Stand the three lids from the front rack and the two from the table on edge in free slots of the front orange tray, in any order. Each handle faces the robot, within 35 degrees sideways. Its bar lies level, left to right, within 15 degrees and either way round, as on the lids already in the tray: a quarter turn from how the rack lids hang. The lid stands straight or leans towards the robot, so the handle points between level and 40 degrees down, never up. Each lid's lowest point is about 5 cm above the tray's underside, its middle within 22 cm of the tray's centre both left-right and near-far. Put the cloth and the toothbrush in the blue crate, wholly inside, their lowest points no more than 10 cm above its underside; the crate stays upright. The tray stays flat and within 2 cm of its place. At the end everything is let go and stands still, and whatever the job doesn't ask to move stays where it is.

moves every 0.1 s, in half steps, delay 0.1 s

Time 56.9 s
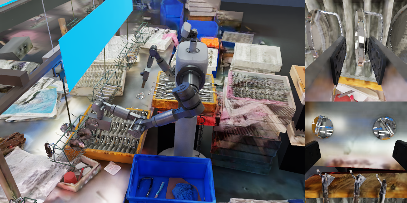C535 R481809766475597502516502599094e547793772 L400830616480598500597520485027e483769581

hold
hold
hold
hold
R492532527499470494500 L510464501500500500506
R485564553500442488500 L520430501502498500506
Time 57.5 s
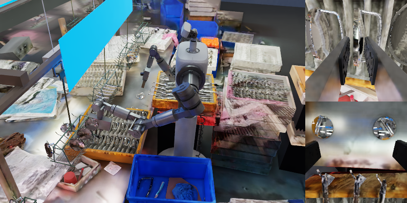C535 R480810766475597501510502599094e547792774 L400829616480598500597520485019e484770581

R484582573502438488500 L548438524522476499500
R481586577500436488500 L575460546540456496500
R481588579503452490467 L595480559550450493500
R479586578503470495467 L598482565553446492500
R483574565504480497467 L604484564553456486500e599554514
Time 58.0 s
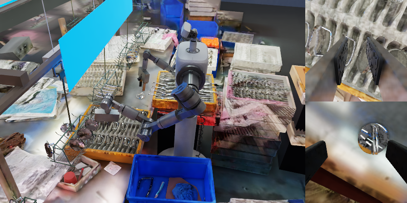C535 R475832785487599493460502592069e554788790 L416816626478595522596517523023e497778585

R488562554504486499481 L608482565552468483500e592546507
R494532529502494500494 L607476559551482477506
R499508508 L610474561553494472506
L607470559552504470505e558520498
L609470557552510468500e551522487
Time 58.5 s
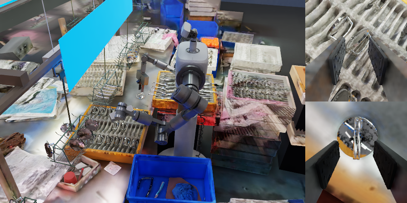C535 R473842794488599493452500588043e556787794 L444809643489578561589480541029e519787590

L589474542545510473500
L576480536535508479500
L539488521519504489500
L511498507506502497500e506508485
Le497508482
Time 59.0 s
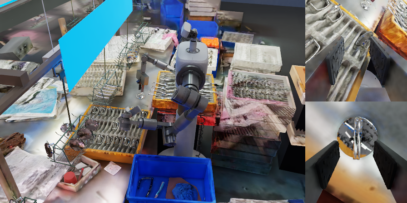C535 R473842794488599493452500588043e556787794 L463804652506557582585454526031e528790590

hold
hold
hold
R496524501500506502500
R492550499500514502500
R493554497500510500500
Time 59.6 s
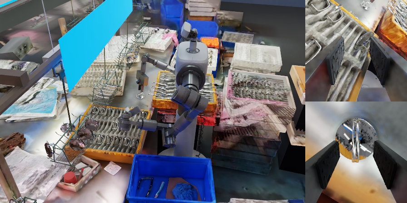C535 R472845794487599494456500590043e556787793 L462804652506557582585454526031e528791588

R493548495
R498526498500500500460
R500506498500500500460
R500500500500500500477
R500500500500500500489
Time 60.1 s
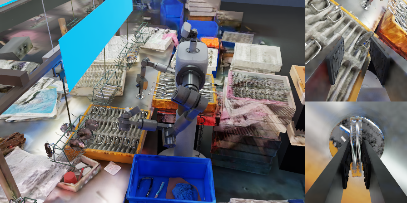C535 R471853793487599494459500591012e557789790 L462804652506557582585454526031e528791588

R500500500500500500488
R500500500500500500488
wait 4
R500462498
R499424496
R491422463492502513490
R486434429485504524490
R488448399480506529490
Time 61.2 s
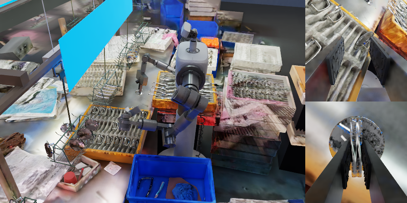C535 R470840788481598491459501591012e558789790 L462804652506557582585454526031e528791588

R485454381476508534490
R484458375475508536490
R485458377475508536490
R489460376474510532490
R490464376474510530490
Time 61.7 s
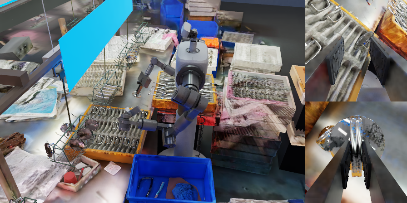C535 R465827757451583474465509593012e573797773 L462804652506557582585454526031e528791588

R492466374472514528490
R496470373471518524490
R498474373471520520490
R500476373470522518490
R504480370468524515490
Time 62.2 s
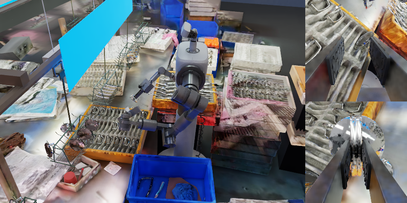C535 R463818725428560465476526594012e592799744 L462804652506557582585454526031e528791588

R508482370465526511490
R510486369465528509490
R512488369465528507490
R514490369464528505490e563442404
R512490371464528505490e554446426
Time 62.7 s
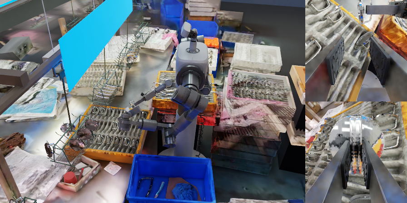C535 R464814691415542469495553585012e610789710 L462804652506557582585454526031e528791588

R511492391471524506490
R508490412475520506490
R505494453486510502490
R502498486
hold
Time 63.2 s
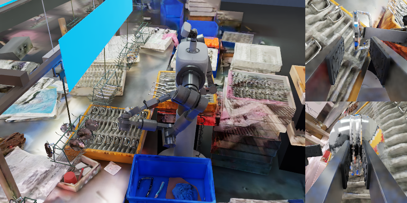C535 R467813669409533475506569572012e618780697 L462804652506557582585454526031e528791588

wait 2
L502512526498498500500
L504526554496496501500
L506530556e518508495
L505530548e509512479
L501518522500500500468
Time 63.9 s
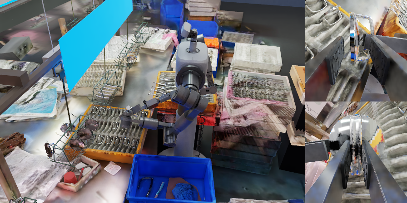C535 R467813669409533475506569572012e618780697 L463809662504558581585455528031e531791589

L501504506500500500468
L498502500500500500487
L500500500500500500488
L500500500500500500488
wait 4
R500500502500500500517
R500500500500500500517
R500500500500500500511
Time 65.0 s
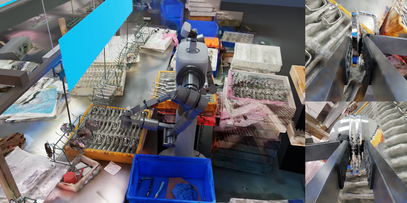C535 R467812669409533475506569572023e619779697 L463810664504558581585455528013e531792588

hold
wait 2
R530488512502500498500
R562478524502498498500
R534502554512482482500e507500509 Le494510473
R496524583520468469500 Le491514465
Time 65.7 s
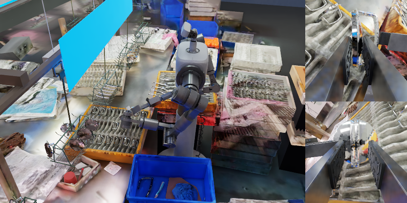C535 R473810673411537473505567574028e621778699 L463810664504558581585454528013e530792587

R474528599521476463500 L498502484478514517490
R471534595521482461500 L496502474458528532490
R470540599520492453500e331574564 L492498469449536540490
R467550612520502445500e315568589 L491498467445538540490e405474483
R467556620526510442508 L489496467445538540490e407470487
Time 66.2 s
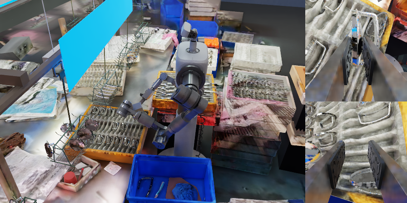C535 R469821698439573469516550585028e588791705 L463811659504580559597482518013e517791582

R468556616524518440508 L487498465445538542490
R471556611522522440506e325498579 L487504467449536540490
R471556611522524440500e336486596 L488512471451534537490
R474548603521518449500 L490534483471520522490
R477536582516514457500 L491554495489506510490
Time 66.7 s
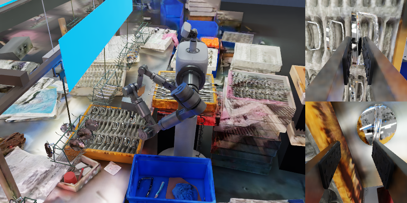C535 R462838727486599494549512586039e545793723 L460814651486597519597517486013e501784581

R488520542509508477500 L495538497
R494500513 L500510498e495500493
Le491498493
hold
hold
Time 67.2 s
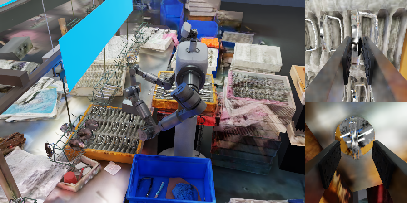C535 R460841736500600500555500584039e532788728 L460820650484597516597519483013e501785579

hold
L502518502
L504536501
L500536500
L494530501
L490526501
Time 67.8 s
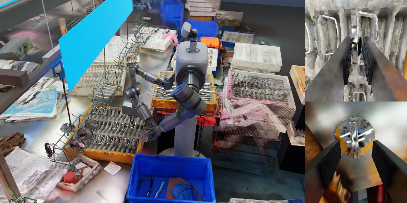C535 R460841736500600500555500584039e532788728 L460825650483597516597519484013e503787577

L488524502
L486516502500500502514
L484508502501500506505e492500487
L490504501e492500489
hold
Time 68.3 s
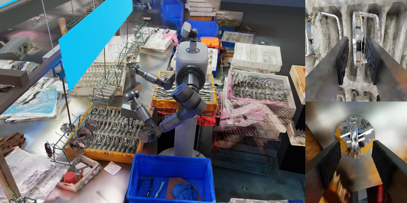C535 R460841736500600500555500584039e532788728 L457830651481597516596521484019e503787576

hold
hold
R499528496500492500500 L509464493502498500506
R501554492498486502500 L516426486504498497506
R503556493498490500500 L513428494524486482500
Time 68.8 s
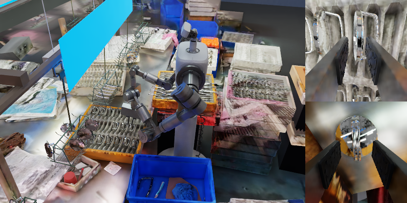C535 R460845735500600500552500586039e533789728 L458825649481597517597521485022e503787575

R502550500 L511444505544472468500
R500528502500500500461e508508517 L511458505555466458500
R502508500500500500461e505506518 L511460508558464455500
R500500502502500500480 L513462506560460453507
R500500500500500500488 L515464506560460453507
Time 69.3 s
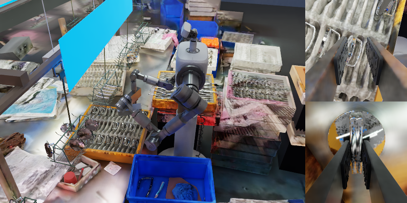C535 R461853734500600499549500587012e536791731 L460810651501583555598489515025e510791572

R500500500500500500488 L515470504553466458506
R500500500500500500488 L514474502545472463500
L510486503523484481500
L504500501505496495500
hold
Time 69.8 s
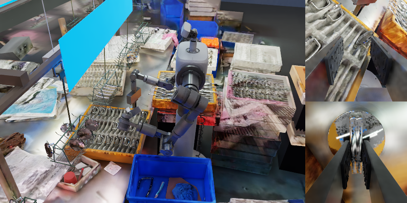C535 R461853734500600500549500587012e536791731 L463804652505557582585454527033e526796572

hold
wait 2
R500462500
R500424500500500502490
R502402488495500519490
R510396472491498534490
